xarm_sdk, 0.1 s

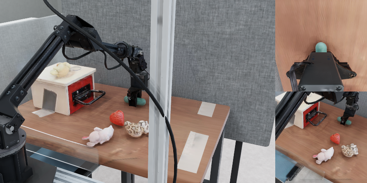R 474 -22 12, 0 0 -100, -100 -9 0, 22. Camera -292 -442 402, 82 44 -38, 47 -88 0
arm.set_servo_cartesian([474.1, -21.8, 12.4, 179.9, 0.1, -85.1])
arm.set_gripper_position(357)

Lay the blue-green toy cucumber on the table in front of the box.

arm.set_gripper_position(143)
